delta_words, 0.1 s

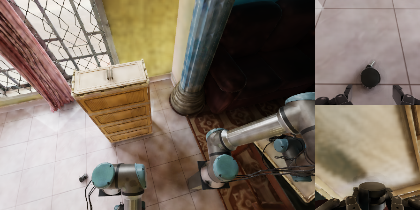R 823 1074 403, 0 85 53, -100 0 0, 47. L -247 1543 -184, -45 88 -12, -26 0 96, 72. Camera 1628, 0 84 54, 100 0 0

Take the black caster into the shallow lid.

R right 1 down 5 near 1 open 20 L down 1 away 1 tipaway 0 close 1
